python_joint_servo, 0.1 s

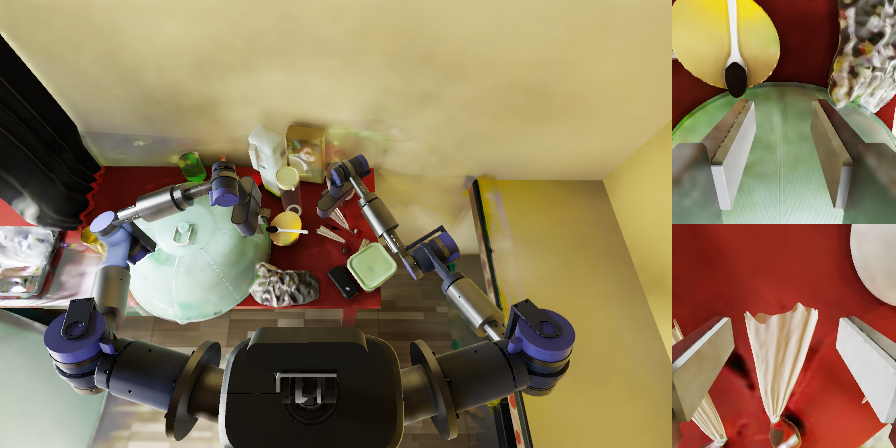R joints 155 -97 -106 -34 9 88 -15, 622 -41 60, 18 3 -98, 71 -70 11, 57. L joints 22 61 -27 -98 -75 97 15, 470 199 213, -2 -14 -99, -100 4 1, 30. Camera -92 -32 1332, 46 -1 -89, 0 -100 1
right.servo_j([2.702, -1.697, -1.847, -0.598, 0.163, 1.529, -0.265])
right.gripper.move(0.057)
left.servo_j([0.384, 1.066, -0.466, -1.707, -1.315, 1.701, 0.257])
left.gripper.move(0.030)

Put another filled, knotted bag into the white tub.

right.servo_j([2.689, -1.701, -1.851, -0.533, 0.161, 1.459, -0.262])
right.gripper.move(0.056)
